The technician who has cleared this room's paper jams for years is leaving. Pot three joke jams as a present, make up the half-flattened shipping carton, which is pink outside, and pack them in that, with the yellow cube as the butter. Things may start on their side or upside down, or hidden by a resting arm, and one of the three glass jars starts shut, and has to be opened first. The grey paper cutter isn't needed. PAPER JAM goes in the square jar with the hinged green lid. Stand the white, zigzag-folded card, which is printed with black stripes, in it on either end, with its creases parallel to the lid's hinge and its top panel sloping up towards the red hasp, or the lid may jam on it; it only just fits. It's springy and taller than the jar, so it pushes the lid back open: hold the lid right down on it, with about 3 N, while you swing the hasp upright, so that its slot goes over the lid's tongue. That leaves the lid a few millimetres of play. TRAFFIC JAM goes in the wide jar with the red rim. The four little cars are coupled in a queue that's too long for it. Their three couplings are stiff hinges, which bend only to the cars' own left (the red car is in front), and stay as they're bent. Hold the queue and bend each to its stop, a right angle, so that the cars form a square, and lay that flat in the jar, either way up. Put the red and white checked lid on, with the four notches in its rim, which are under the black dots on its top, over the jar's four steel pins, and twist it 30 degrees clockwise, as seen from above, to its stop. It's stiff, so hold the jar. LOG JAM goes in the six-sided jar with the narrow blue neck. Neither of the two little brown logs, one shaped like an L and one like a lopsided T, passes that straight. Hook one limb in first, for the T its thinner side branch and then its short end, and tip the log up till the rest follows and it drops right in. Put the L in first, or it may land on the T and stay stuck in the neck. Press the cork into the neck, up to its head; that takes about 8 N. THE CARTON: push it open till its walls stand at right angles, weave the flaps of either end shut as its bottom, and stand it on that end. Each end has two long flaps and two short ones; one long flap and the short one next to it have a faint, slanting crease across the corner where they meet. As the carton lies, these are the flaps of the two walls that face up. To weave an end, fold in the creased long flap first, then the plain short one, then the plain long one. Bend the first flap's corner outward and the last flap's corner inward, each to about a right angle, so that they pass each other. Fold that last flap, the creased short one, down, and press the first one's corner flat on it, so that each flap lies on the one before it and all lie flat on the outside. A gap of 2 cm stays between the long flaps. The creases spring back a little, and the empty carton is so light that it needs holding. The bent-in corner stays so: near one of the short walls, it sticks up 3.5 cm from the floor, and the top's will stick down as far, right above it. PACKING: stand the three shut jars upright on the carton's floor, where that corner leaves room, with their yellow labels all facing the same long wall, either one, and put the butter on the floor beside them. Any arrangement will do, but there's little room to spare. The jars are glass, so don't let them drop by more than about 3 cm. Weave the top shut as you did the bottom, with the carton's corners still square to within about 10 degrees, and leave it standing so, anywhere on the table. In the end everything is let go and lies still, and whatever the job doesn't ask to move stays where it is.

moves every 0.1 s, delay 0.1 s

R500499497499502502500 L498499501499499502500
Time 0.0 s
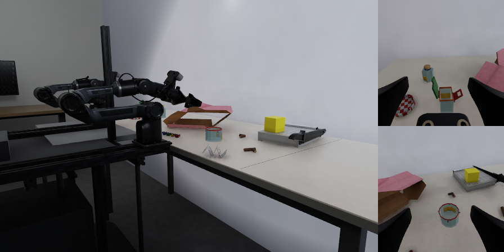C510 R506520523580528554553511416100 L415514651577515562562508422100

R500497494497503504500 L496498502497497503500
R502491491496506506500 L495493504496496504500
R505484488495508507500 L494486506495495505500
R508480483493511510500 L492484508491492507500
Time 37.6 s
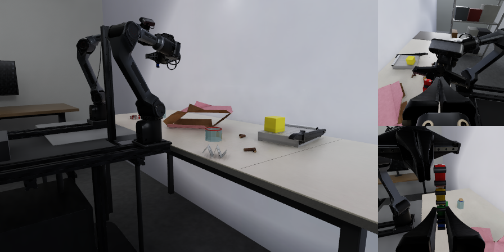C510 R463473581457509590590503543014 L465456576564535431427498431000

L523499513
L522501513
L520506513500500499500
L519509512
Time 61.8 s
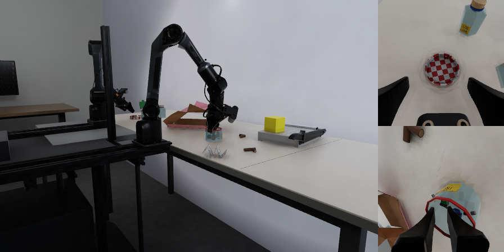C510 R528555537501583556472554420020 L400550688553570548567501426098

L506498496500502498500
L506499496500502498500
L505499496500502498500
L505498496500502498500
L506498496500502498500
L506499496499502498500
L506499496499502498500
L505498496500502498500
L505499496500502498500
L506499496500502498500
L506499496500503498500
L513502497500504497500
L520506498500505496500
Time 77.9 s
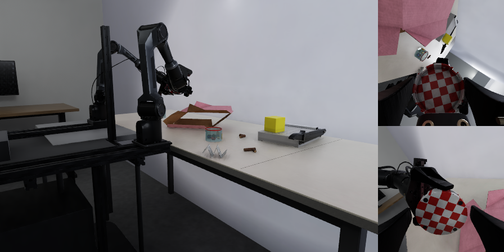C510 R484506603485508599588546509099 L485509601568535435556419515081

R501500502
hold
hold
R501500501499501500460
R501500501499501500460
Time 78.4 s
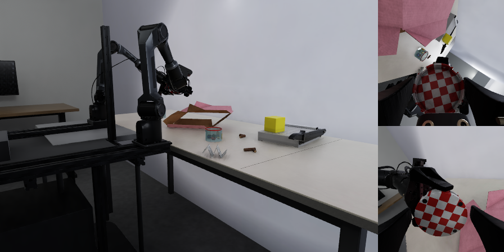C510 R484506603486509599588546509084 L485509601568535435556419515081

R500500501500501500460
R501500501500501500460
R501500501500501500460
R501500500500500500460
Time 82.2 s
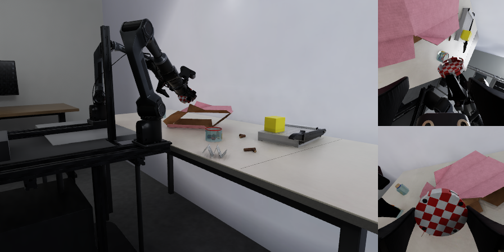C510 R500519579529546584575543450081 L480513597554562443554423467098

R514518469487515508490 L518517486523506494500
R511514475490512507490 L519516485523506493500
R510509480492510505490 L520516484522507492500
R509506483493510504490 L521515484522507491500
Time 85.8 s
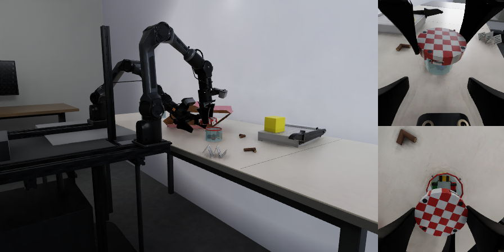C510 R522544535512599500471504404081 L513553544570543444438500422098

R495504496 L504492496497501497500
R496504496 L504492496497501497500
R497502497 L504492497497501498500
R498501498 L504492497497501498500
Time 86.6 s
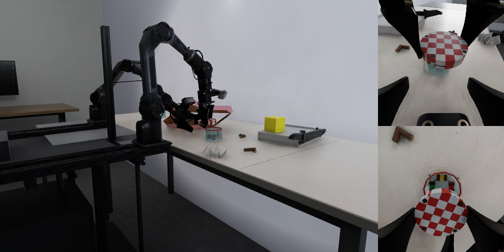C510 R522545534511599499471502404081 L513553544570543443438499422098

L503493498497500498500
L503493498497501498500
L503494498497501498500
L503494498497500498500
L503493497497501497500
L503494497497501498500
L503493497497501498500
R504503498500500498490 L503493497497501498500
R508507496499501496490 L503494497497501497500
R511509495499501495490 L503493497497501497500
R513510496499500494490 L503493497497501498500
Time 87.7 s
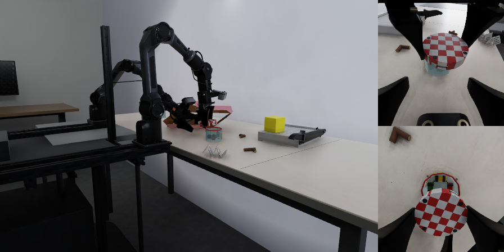C510 R522547533513599497471501404081 L513553544570543443438499422098

R513508497500500496490 L503494497497501498500
R512507497 L503494497497500498500
R510504497 L503493497497501498500
R510503497 L503493498497501498500
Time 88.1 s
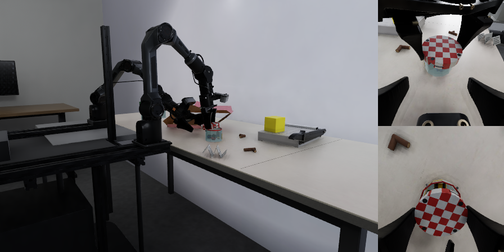C510 R525549532516599497470502404081 L513553544570543443438499422098

R509501498 L503494498497500498500
R509500499501500501490 L503493497497501498500
R508501498502500504490 L503493497497501497500
R506502499502500507490 L503494497497501498500
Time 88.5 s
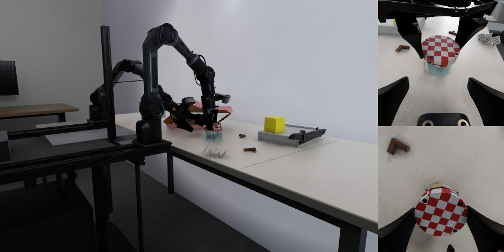C510 R528550532515599498471502404081 L513553544570543443438499422098

R503502500503500509490 L503493497497501498500
R500502500503500510490 L503493497497501498500
R500504501504500509490 L503493497497501497500
R500505501503500508490 L503494498497501497500
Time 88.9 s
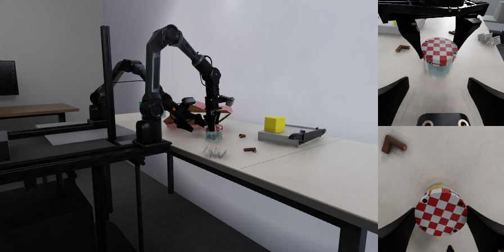C510 R528552531505600500471502404081 L513553544570543443438499422098

R500505501502500505490 L503494497497501498500
R500505501502501503490 L503493498497501498500
R501503501 L503494498497500498500
R501502501 L503494498497500498500
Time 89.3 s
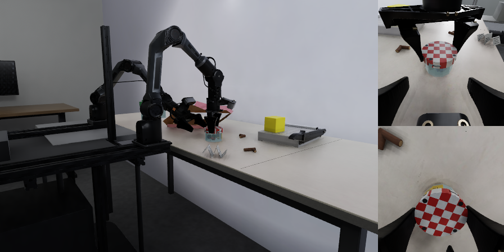C510 R528553531501600501471502404081 L513553544570543443438499422098

R501502501 L503494498497501498500
R501502501 L503494498498501498500
R501502501 L503494497497501498500
L503494497498501498500
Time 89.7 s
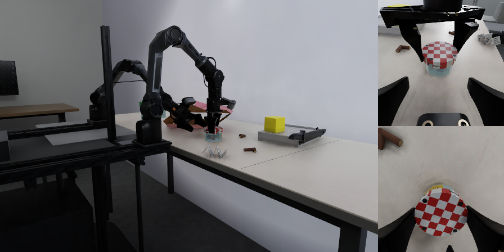C510 R528553531501600502471502404081 L513553544570543443438499422098

L503494498498501498500
L503494497498501498500
L503494497497501498500
L503494498497501498500
L503494497498501498500
L503494497498501498500
L503494497497501498500
L509493493496501496500
L514492489495501495500
L520496483495501495500
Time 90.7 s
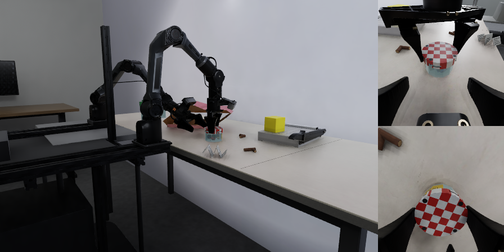C510 R528553531500600502470502405081 L515553543571542443438500422098

L523500479496501497500
L522508479498501499500
L517514479500501502500
L511514481
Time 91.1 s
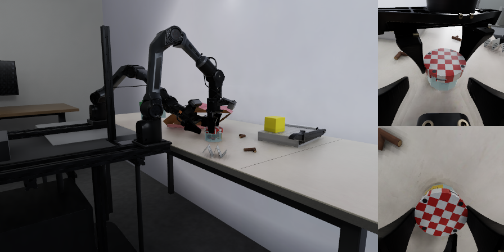C510 R528553531500600502470502405081 L523556539572540443438499421098

L509511483
L509505485
L509502486
L506499488
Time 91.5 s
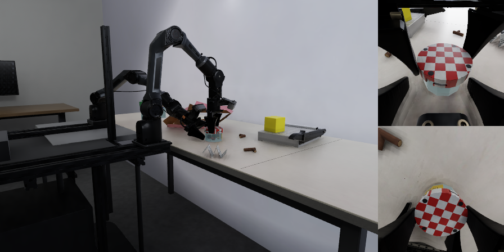C510 R528553531500600502470502405081 L526560536571542444438499421099

L504499489
L504499489
L505499488
L503498490
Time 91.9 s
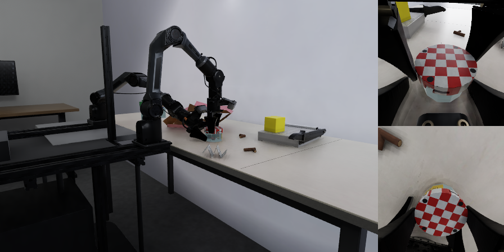C510 R528553531500600502470502405081 L528561534572542444439499421099

L503498490
L503499490
L502498491
L500497492
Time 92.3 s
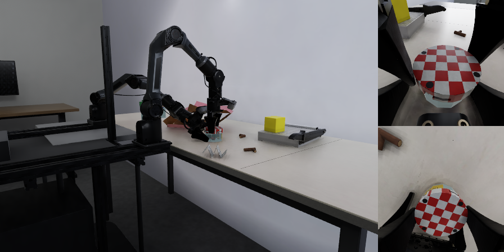C510 R528553531500600502470502405081 L530562533571542444439499421099

L499496492
L499496493
L499496493
L499496493
L499496493
L499496493
L499496493
L500496493
L499496493
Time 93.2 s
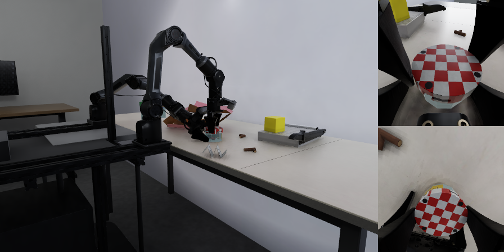C510 R528553531500600502470502405081 L530562533571542444438499421099

L499496494
L499496495
L499496495
L499496495
L499496495
L499496495
L500497496
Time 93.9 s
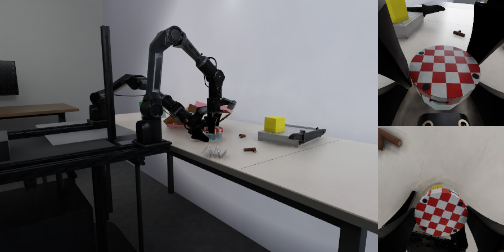C510 R528553531500600502470502405081 L530562532571542443438499421099

L500497497
L500497498
L500498498
L500498498
L500498498
L500498498
L500498498
L500498498
L500498498
L500498498
L500499498
L500499499
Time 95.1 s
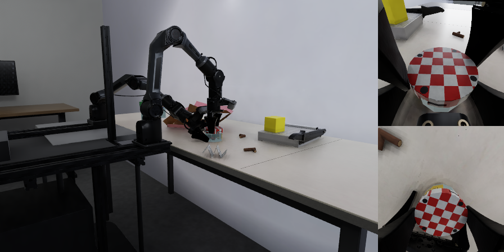C510 R528553531500600502470502405081 L530561531571541443438499422099

hold
hold
L499499499500500500460
L499499499500500500460
L500500500500500500460
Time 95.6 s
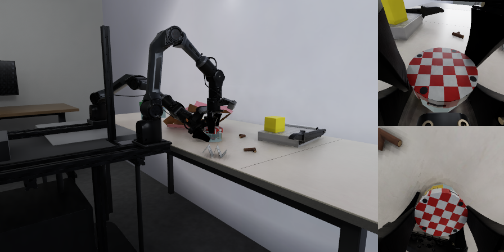C510 R528553531500600502470502405081 L530561531571541443437499422073

L500500501500500500460
L500499501500500500460
L501500501500500500460
L500500501
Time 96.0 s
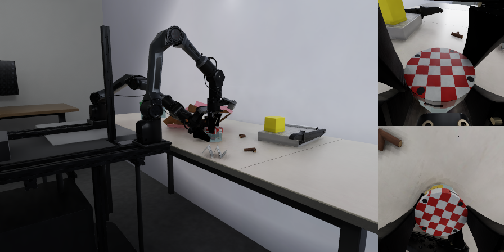C510 R528553531500600502470502405081 L530561531571541443437499422073

hold
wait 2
R499501500500503500490
R499501500500507500490
R499501500500513500490
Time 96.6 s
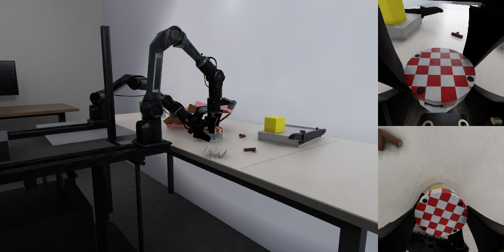C510 R528553531501600502469502405081 L530561531571541443437499422073

R499501500500518500490
R499501500500520500490
R499501500500521500490
R499501501500521501490
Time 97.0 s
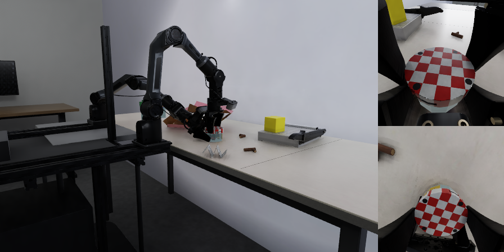C510 R528553531501600502452502412081 L530561531571541442437499422073

R499501501501522501490
R499501501501522500490
R499501500500522500490
R499501500500522500490
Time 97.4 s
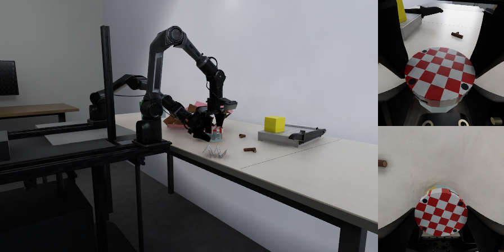C510 R528553531501600502434502425081 L530561531571541442437499422073

R499501500500522500490
R499501500501521501490
R499501500501521501490
R499501500501521500490
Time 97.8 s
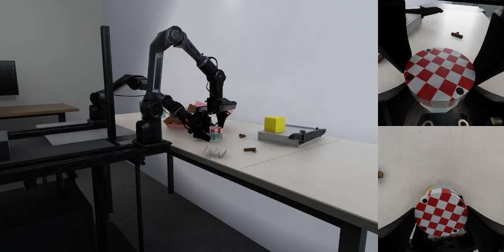C510 R528553531501600501425502434081 L530561531571541442437499422073

R499501500500523500490
R500501499500522500490
R500501499501522500490
R500501499501522501490
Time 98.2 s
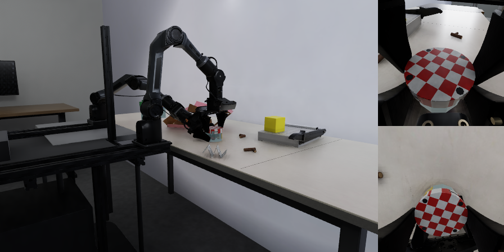C510 R528553531502600500424502434081 L529561531571540442437499423073

R500501499501522501490
R500501499501522501519
R500501499501522501519
R500501500501520501515
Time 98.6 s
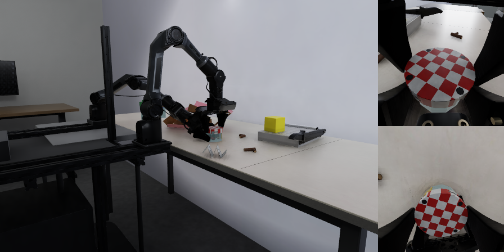C510 R528554531500600500415501448097 L529561531571541442437499422073

R500497501501505499500
R499497503
R498497504
R498497503
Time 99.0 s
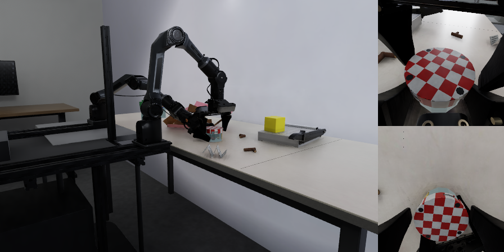C510 R529554530501600500412501453099 L529561531571541442437499422073

R498496503500492499500 L501500500500500500528
R498496504500486499500 L501500500500500500528
R497496504500482499500 L501499500500500500522
R498496503499478498500 L500498498499501499505
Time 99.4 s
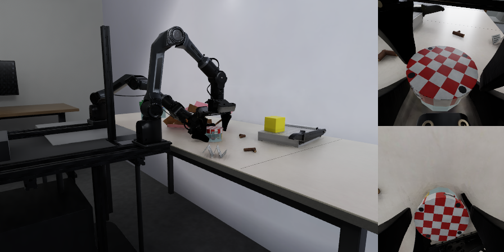C510 R529554530501600501414501449099 L530562532571542444438498421098

R498496503499483499500 L500497498
R499496502499488499500 L500497498
R499495502499491499500 L500497497
R499495502499492499500 L500497497
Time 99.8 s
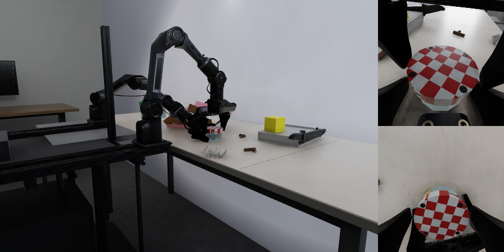C510 R528554531501600501419501441099 L530562532571542444439498421098

R499495501500493499500 L500497498
R499495501500493499500 L500497498
R499496501499493499500 L500497497
R499496502499493499500 L500497497
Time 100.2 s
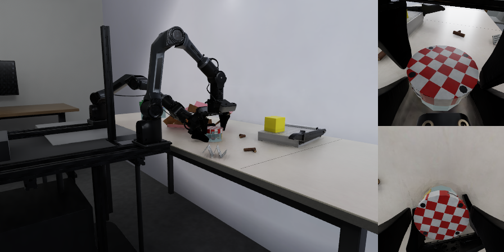C510 R528554531501600501420501441099 L530562532571542444439498421098

R499495502499494499500 L500497498
R499495501499494499500 L500497498
R499495501500494499500 L500497497
R499495501500493499500 L500497497
R499495502499493499500 L500497498
R499495502499494499500 L500497498
R499495502500494499500 L500497497
R499496501499494499500 L500497498500501499460
R499495501499494499500 L500497498500501499460
R499495502500494499500 L500497497500501498460
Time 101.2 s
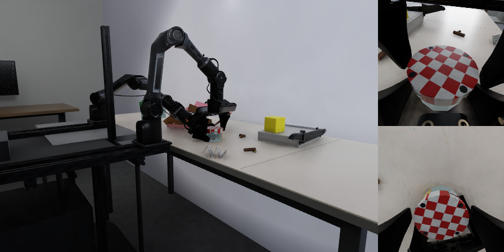C510 R528554531501600501420501440099 L530562532571542444439498421073

R499495501500494499500 L500497497499502498460
R499495501499494499500 L500497498500502498460
R499495502499494499500 L500497498499502499460
R499495502499488498500 L500497497499502498528
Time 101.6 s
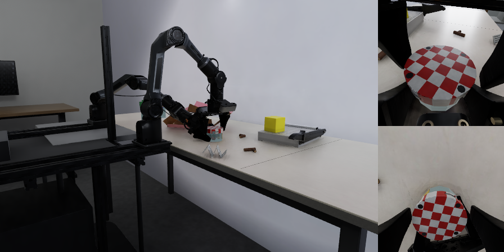C510 R528554531501600501420501440099 L530562532571542444439498421073

R499495502499483498500 L500497497499502498528
R499495502499478498500 L500497498500502498522
R500494501498476498500 L500497497499502498505
R500494501498481498500 L500497497
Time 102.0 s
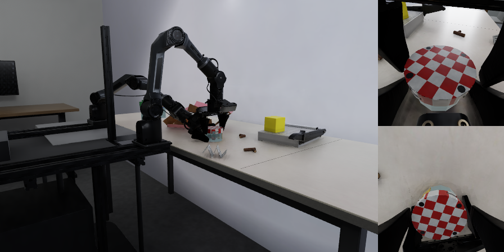C510 R528554531500600501428501431099 L530562532571542444439498421098

R500494501499487498500 L500497497
R500494501499491498500 L500497498
R500494501499492498500 L500497497
R500494501499493498500 L500497497
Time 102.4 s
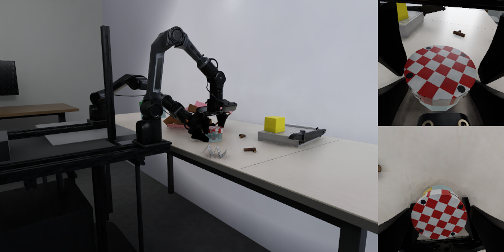C510 R528555532500600501431501427099 L530562532571542444439498421098

R501494501499493498500 L500497498
R501494500499493498500 L500497497
R501494500499493498500 L500497497
R501494501499493498500 L500497497
R500494501499493498500 L500497497
R500494501499493498500 L500497497
R501494500499493498500 L500497498
R501494500499493498500 L500498498
R501494500499493498500
R501494501499493498500
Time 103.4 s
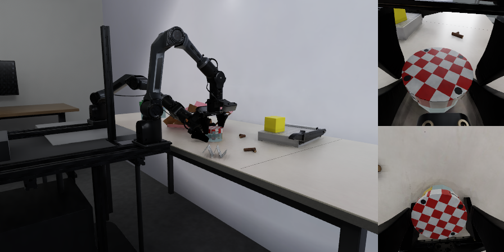C510 R528555532500600501431501427099 L529561531571541443438499422098

R500494501499493498500
R500495501499494498500
R501495501500495498500
R501495500500495498500
